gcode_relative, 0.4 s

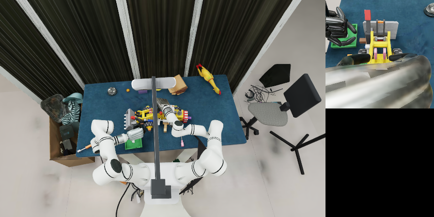R 444 37 180, -2 72 -69, 100 3 0, 35, tips -7 88 126, -20 119 149, -18 82 83, -33 77 73, -53 77 67. L 351 151 86, 67 -6 -74, -3 -100 5, 16, tips -5 96 132, 14 112 157, 19 77 104, 39 77 99, 54 76 80. Camera -154 7 1356, 45 -3 -89, -6 -100 0

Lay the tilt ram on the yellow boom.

T1 G91 G1 X-0.2 Y-5.5 Z5.6 A0.0 B0.0 C-0.1 S42.1
T2 G91 G1 X0.0 Y0.0 Z0.0 A0.0 B0.0 C0.0 S20.8
